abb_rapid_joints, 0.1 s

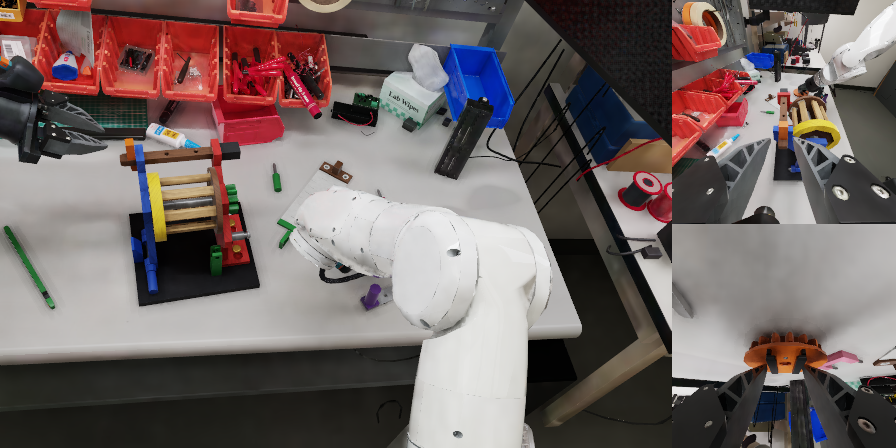R joints 36 -89 -75 -86 24 22 41, 598 -270 36, 50 -51 -70, 71 70 0, 40. L joints -31 -45 54 -48 -97 -2 -80, 565 220 225, 23 -83 -50, -96 -28 3, 26. Camera -15 -8 858, 60 -15 -79, 0 -98 18
T_ROB_R: MoveAbsJ [35.5,-88.7,-75.4,-86.2,23.7,21.8,41.4], vmax, fine, tool0;
T_ROB_R: g_MoveTo 40.3;
T_ROB_L: MoveAbsJ [-30.7,-44.8,53.9,-48.5,-97.2,-2.2,-80.2], vmax, fine, tool0;
T_ROB_L: g_MoveTo 25.7;

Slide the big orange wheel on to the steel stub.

T_ROB_R: MoveAbsJ [35.1,-88.6,-75.6,-85.7,23.6,21.5,41.2], vmax, fine, tool0;
T_ROB_R: g_MoveTo 39.4;
T_ROB_L: g_MoveTo 25.4;
